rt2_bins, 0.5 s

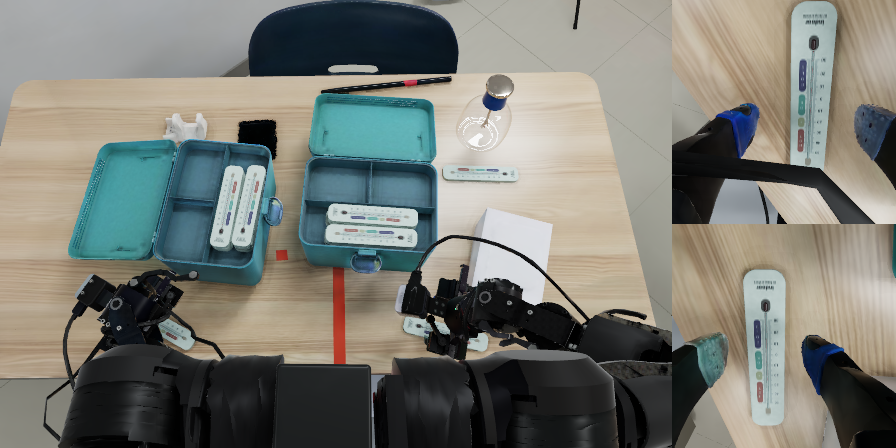R 156 -154 42, 8 25 -96, 97 -25 1, 46. L 161 315 41, 13 24 -96, 88 -48 0, 62. Camera -6 0 888, 37 0 -93, 0 -100 -1

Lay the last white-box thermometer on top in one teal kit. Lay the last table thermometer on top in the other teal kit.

0 127 129 108 128 128 128 125 127 127 109 127 128 128 79
